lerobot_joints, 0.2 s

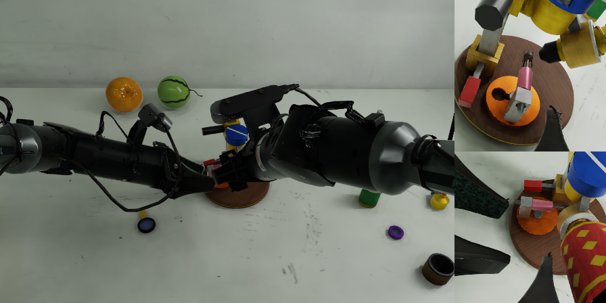R joints 40 113 -81 -37 29 43, 435 -20 125, 65 16 -74, 36 -93 12, 57. L joints -6 127 -83 -80 59 101, 451 60 78, 19 -87 -46, -86 -37 35, 52. Camera 18 28 527, 74 -2 -67, -1 -100 1
{"right_j1.pos": 39.5, "right_j2.pos": 113.3, "right_j3.pos": -81.2, "right_j4.pos": -37.2, "right_j5.pos": 29.4, "right_j6.pos": 43.5, "right_grip.pos": 57, "left_j1.pos": -6.1, "left_j2.pos": 127.1, "left_j3.pos": -82.8, "left_j4.pos": -79.7, "left_j5.pos": 58.6, "left_j6.pos": 100.7, "left_grip.pos": 53}

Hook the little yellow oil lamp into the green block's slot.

{"right_j1.pos": 41.0, "right_j2.pos": 107.7, "right_j3.pos": -78.2, "right_j4.pos": -36.0, "right_j5.pos": 32.1, "right_j6.pos": 43.3, "right_grip.pos": 59, "left_j1.pos": -6.1, "left_j2.pos": 127.1, "left_j3.pos": -82.8, "left_j4.pos": -79.7, "left_j5.pos": 58.6, "left_j6.pos": 100.7, "left_grip.pos": 52}
